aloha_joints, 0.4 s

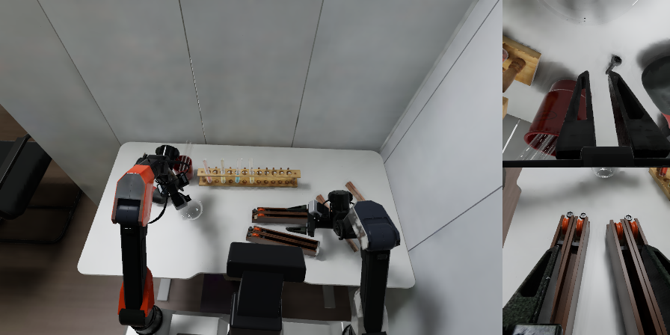R joints 6 122 -41 -39 74 -46, 329 -109 113, 4 97 -24, 100 -4 1, 64. L joints -1 127 -93 41 -6 148, 428 310 72, 18 -9 -98, -51 84 -17, 15. Camera -92 4 1042, 56 3 -83, 8 -100 1
[-0.015, 2.211, -1.618, 0.722, -0.105, 2.583, 0.16, 0.098, 2.130, -0.723, -0.689, 1.290, -0.796, 0.68]

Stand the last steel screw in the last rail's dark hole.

[-0.009, 2.277, -1.696, 0.735, 0.000, 2.689, 0.17, 0.098, 2.130, -0.723, -0.689, 1.290, -0.796, 0.69]
